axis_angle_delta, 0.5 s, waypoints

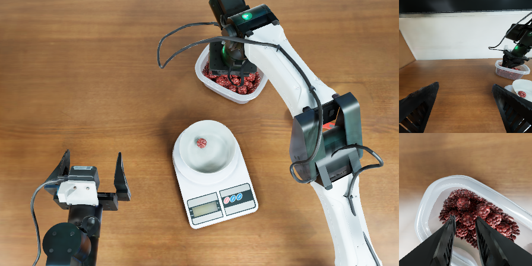R 491 -14 56, 18 15 -97, 0 -99 -16, 29. L 244 240 171, 99 -1 -10, -2 -100 -2, 95. Camera 29 35 897, 34 1 -94, 0 -100 -1

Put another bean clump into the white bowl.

right position: 0.1 -0.2 -0.2; rotation: -0.73 0.19 -0.65 0.2; gripper: 2.2
left position: 0.0 0.0 0.0; rotation: -0.14 -0.99 0.00 0.1
